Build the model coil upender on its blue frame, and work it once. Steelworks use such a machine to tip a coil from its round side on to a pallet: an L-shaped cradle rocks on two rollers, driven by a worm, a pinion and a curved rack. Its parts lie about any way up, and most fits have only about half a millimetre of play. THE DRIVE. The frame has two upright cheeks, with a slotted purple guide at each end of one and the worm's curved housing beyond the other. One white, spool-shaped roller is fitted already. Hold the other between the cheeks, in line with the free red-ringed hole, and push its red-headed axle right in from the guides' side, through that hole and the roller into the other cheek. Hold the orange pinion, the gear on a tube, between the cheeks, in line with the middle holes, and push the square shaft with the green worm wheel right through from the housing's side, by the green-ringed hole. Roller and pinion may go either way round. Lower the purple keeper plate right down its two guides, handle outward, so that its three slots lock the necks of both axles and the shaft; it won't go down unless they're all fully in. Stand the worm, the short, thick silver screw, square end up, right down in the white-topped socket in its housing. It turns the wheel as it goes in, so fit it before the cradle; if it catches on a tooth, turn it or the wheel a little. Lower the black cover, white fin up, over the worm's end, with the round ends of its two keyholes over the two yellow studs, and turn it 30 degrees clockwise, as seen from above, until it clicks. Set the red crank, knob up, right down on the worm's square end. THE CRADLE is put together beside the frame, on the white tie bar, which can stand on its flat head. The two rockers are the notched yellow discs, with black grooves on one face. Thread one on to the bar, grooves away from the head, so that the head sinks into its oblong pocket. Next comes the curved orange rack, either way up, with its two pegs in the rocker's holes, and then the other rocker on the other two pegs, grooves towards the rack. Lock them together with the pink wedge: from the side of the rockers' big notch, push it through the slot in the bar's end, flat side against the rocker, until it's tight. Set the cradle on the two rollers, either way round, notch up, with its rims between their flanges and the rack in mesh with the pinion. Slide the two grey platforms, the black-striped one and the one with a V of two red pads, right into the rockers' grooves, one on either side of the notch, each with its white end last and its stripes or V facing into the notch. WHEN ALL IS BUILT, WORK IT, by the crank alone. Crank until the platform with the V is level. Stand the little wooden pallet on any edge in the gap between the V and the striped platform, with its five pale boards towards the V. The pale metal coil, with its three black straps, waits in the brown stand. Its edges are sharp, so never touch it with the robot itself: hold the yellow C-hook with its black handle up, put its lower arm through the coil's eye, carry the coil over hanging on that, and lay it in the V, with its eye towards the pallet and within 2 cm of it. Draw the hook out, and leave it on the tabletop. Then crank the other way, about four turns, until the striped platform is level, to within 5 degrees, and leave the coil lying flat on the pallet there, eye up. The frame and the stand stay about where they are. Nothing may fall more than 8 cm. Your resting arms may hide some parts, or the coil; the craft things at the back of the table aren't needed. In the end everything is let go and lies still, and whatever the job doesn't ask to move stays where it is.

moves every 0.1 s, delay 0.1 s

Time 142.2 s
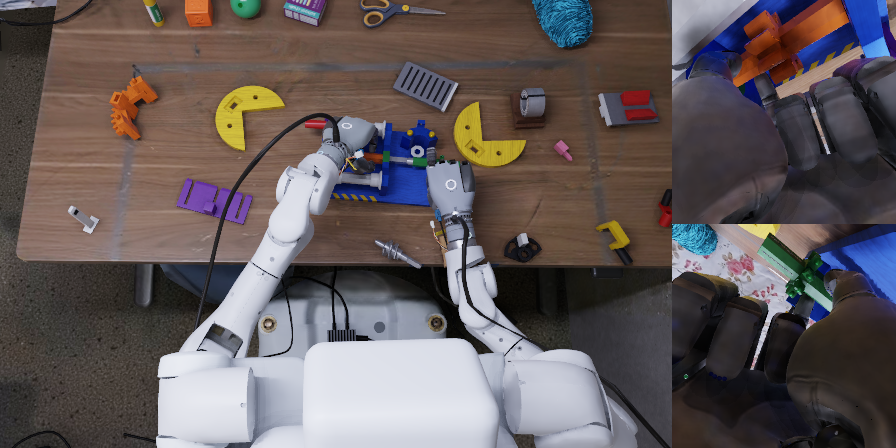C573 R554809382506575566488566426016e607762249 L522808386520598500501500600017e450768274

R503502501
R503502500
R503502500
R503502501
R503502501
R503502500
R503501500
R503501500
R503502500
R502502501
R500501501
R498501500
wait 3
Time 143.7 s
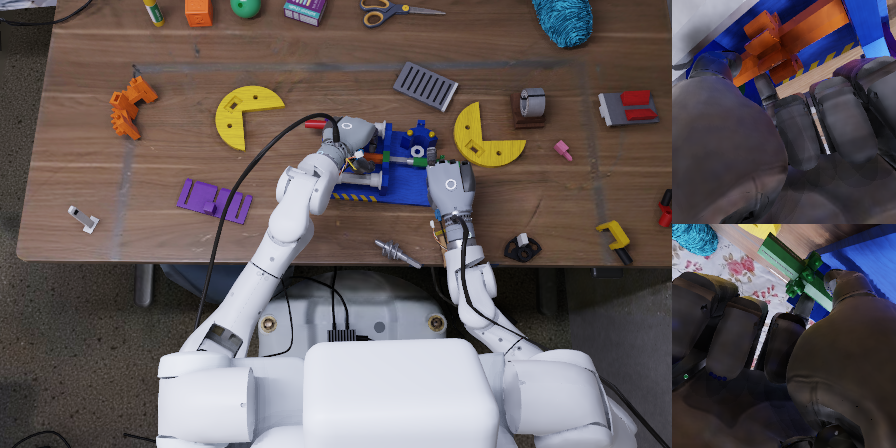C573 R554809382506575566488566426016e607762250 L522808386520598500501500600017e450768274

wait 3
R496501500 L500500500
R494501500500499501490 L500499501500501501490
R491500500
R489500500
R489499500
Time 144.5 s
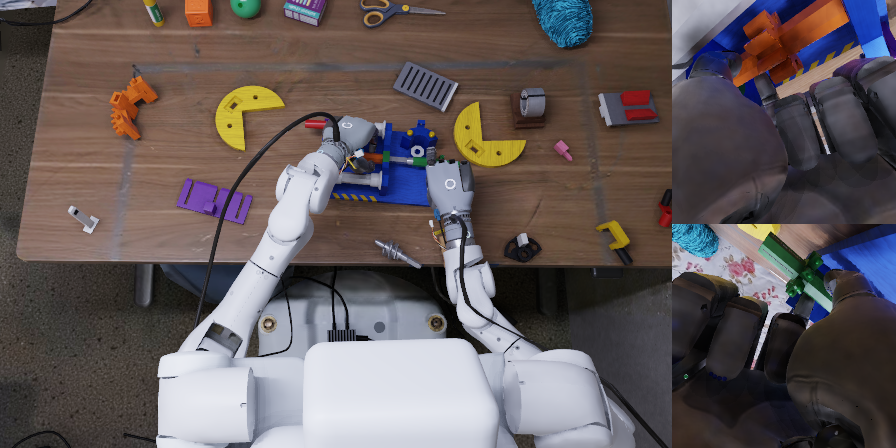C573 R554810383507575566487566426016e606762250 L522808386519598500502500600017e450768275

R489499499
R489499499
R489499499501497501490
R489499499501497501490
